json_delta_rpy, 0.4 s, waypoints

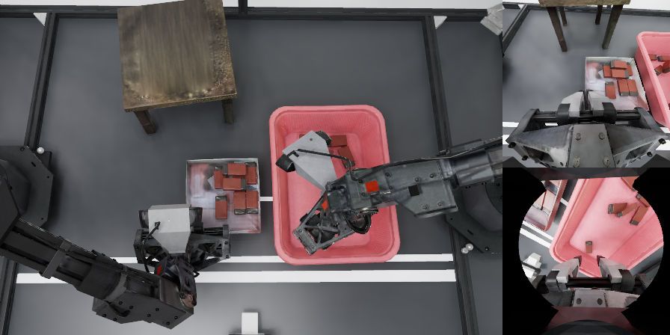R -55 -139 85, -2 -1 -100, 60 -80 0, 36. L -31 110 54, 75 4 -66, 5 -100 0, 2. Camera -172 0 795, 29 -1 -96, 0 -100 1

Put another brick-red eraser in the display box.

{"right": {"position": {"x": -1.6, "y": -2.7, "z": -72.5}, "rotation": {"roll": -0.5, "pitch": -0.5, "yaw": -0.5}, "grip": 0.61}, "left": {"position": {"x": 0.0, "y": 0.1, "z": -0.1}, "rotation": {"roll": 0.0, "pitch": 0.1, "yaw": 0.1}, "grip": 0.00}}
